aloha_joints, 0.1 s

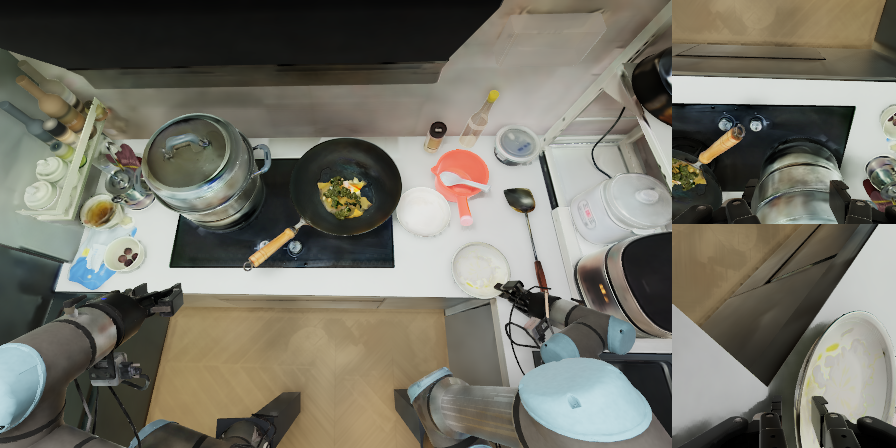R joints 24 -78 135 -135 -54 -20, 404 -489 -7, 47 39 -79, 61 51 61, 28. L joints 71 -126 111 -102 -81 -14, 376 337 397, 48 1 -88, 3 100 2, 61. Camera 268 -17 1007, 35 2 -94, -3 -100 -4
[1.245, -2.195, 1.935, -1.782, -1.417, -0.252, 0.70, 0.412, -1.363, 2.357, -2.353, -0.950, -0.354, 0.32]

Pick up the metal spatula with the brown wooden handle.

[1.245, -2.195, 1.935, -1.782, -1.417, -0.252, 0.70, 0.409, -1.369, 2.352, -2.337, -0.947, -0.358, 0.32]
